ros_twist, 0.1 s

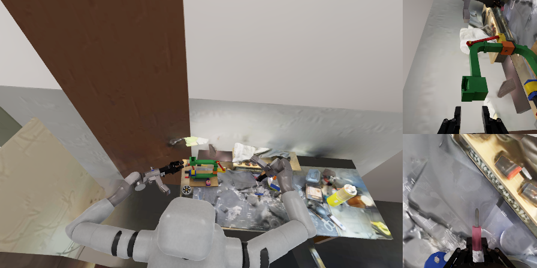R 500 -410 65, 16 20 -97, 76 -65 -1, 13. L 451 104 251, 52 -85 -10, -14 3 -99, 31. Camera -102 -39 1193, 65 4 -76, 8 -100 2

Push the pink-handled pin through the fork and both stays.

right_twist: {linear: {x: 0.000, y: 0.004, z: 0.085}, angular: {x: 0.00, y: 0.00, z: 0.00}}
right_gripper: {position: 0.002}
left_twist: {linear: {x: 0.000, y: 0.000, z: 0.000}, angular: {x: 0.00, y: 0.00, z: 0.00}}
left_gripper: {position: 0.032}
